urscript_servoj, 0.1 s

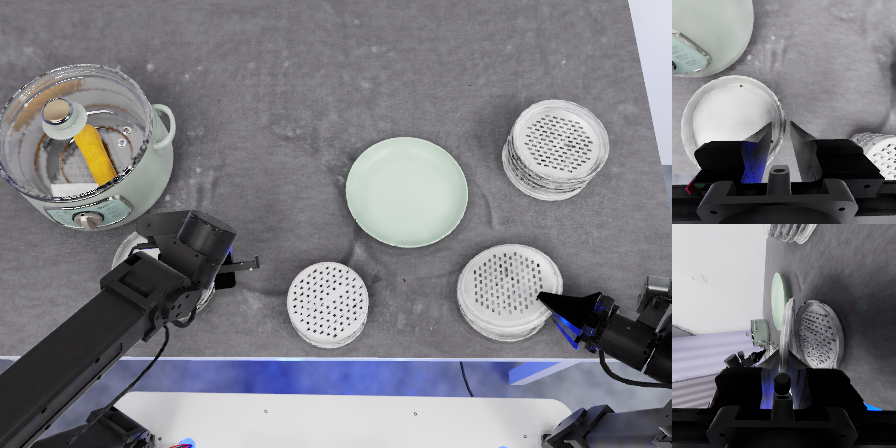R joints -46 89 29 -59 -70 -29, 203 -284 81, 57 77 -30, -19 -23 -95, 9. L joints -31 74 46 -40 -17 -34, 262 208 75, 46 8 -89, 13 -99 -2, 25. Camera -1 -3 884, 37 2 -93, 0 -100 -2
servoj([-0.8083, 1.5467, 0.4988, -1.0286, -1.2224, -0.5116]) # right
rq_move(229) # right
servoj([-0.5369, 1.2866, 0.7952, -0.7011, -0.2971, -0.6004]) # left
rq_move(182) # left

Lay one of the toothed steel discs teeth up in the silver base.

servoj([-0.8112, 1.5501, 0.4985, -1.0257, -1.2125, -0.5196]) # right
rq_move(255) # right
servoj([-0.5354, 1.2910, 0.7840, -0.6745, -0.2840, -0.5960]) # left
rq_move(184) # left
